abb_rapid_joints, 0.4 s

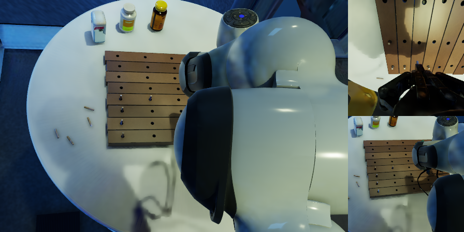R joints 13 29 -25 -118 -7 146 85, 588 -166 96, 2 -29 -96, 100 6 0, 4. Camera 105 192 850, 48 -22 -85, -6 -98 21
MoveAbsJ [13.1,28.9,-24.9,-118.4,-7.1,146.3,84.5], vmax, fine, tool0;
g_MoveTo 4.1;

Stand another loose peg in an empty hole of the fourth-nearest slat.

MoveAbsJ [29.0,36.8,-35.0,-113.4,-20.5,143.1,104.3], vmax, fine, tool0;
g_MoveTo 0.0;
